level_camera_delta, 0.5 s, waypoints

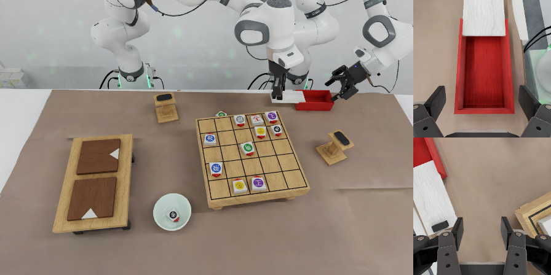R 295 717 734, 25 97 -8, -35 1 -94, 50. L 533 797 822, -56 83 0, 0 0 100, 87. Camera 873, 1 81 59, 100 -2 0

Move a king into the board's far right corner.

R475487425496529501499 L494452510499501499501
